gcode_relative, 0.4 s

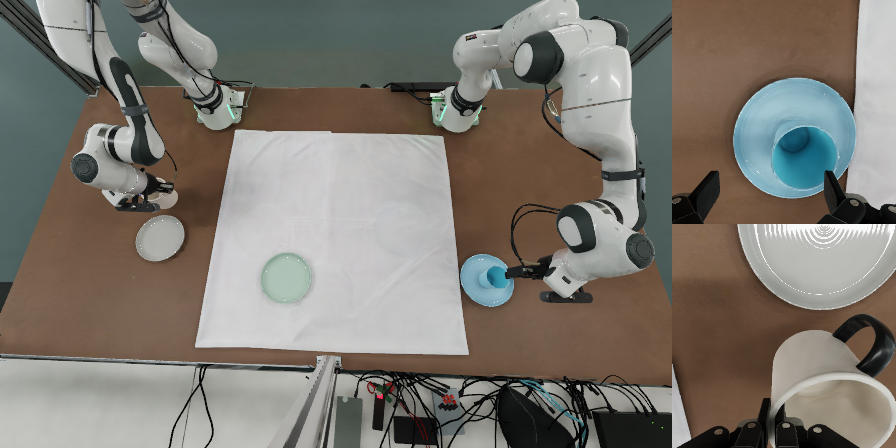R 417 -605 127, -27 -4 -96, 2 -100 3, 9. L 699 610 140, 0 -13 -99, 2 -99 13, 88. Camera 861 54 1068, -33 -3 -94, -3 100 -2

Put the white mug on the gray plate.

T1 G91 G1 X58.9 Y-5.8 Z-1.3 A-0.1 B0.0 C-0.1 S0.3
T2 G91 G1 X0.0 Y0.0 Z0.0 A0.0 B0.0 C0.0 S88.7
